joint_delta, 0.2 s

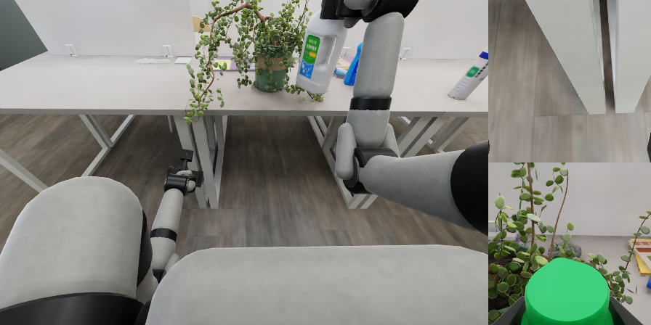R joints -36 -4 9 -117 6 69 2, 693 -189 301, 99 0 -11, 0 -100 1, 43. L joints 7 13 2 -100 -4 42 -4, 585 280 -260, 73 12 -67, -2 -98 -20, 89. Torso joints 360. Base. Camera 62 53 356, 70 -2 -72, -2 -100 1

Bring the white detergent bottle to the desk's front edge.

R512478485470483519498457 B500500500
